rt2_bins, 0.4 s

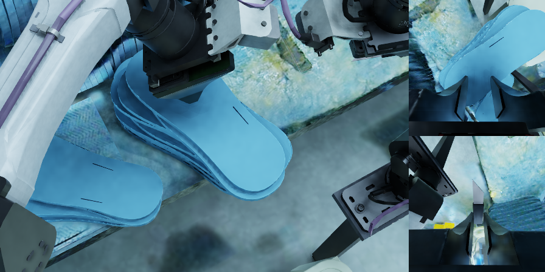R 140 -327 195, 5 -5 -100, 95 -30 7, 17. L 218 -62 203, -24 -46 -86, -90 44 1, 40. Camera -80 89 804, 34 -19 -92, -48 -88 1

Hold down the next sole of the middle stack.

0 128 127 128 128 128 128 222 128 128 128 128 128 128 138
